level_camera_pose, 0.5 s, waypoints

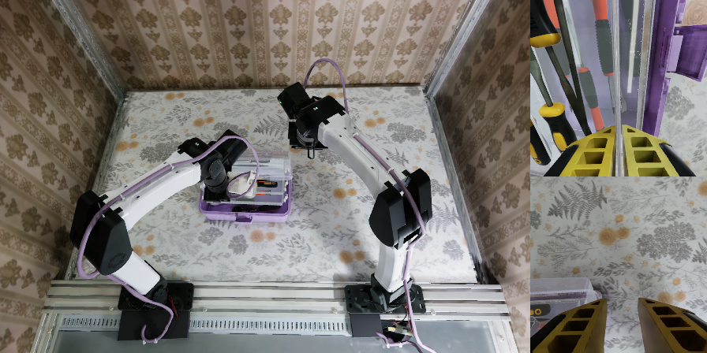R 79 758 528, 4 91 42, 100 -1 -9, 26. L -155 824 414, 0 98 18, -6 17 -98, 2. Camera 954, -4 87 49, 100 5 0
R520689382504591542600499491026 L461706353500598518494517402002

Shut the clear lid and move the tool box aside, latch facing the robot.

R506688384495595531599508491026 L462705351500598522496522403000
